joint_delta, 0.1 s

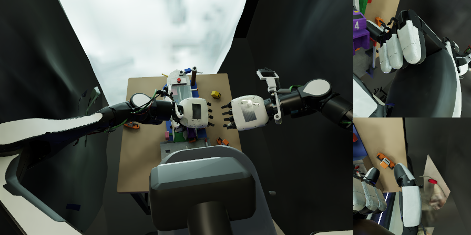R joints -16 -40 60 -106 62 -8, 367 -183 125, -25 0 -97, 5 -100 -1, 28, tips 43 100 66, 46 46 72, 22 75 5, 35 74 -9, 46 75 -28. L joints 20 -74 63 99 -26 -2, 391 -27 70, -33 -9 -94, 7 -99 7, 26, tips 39 -99 72, 39 -47 74, 22 -73 14, 35 -74 -2, 50 -73 -16. Camera 22 43 765, 51 -3 -86, -4 -100 1

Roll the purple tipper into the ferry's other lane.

R500500500500500500503t500500500i500501500 L496490521502490499474t500500500i500500500
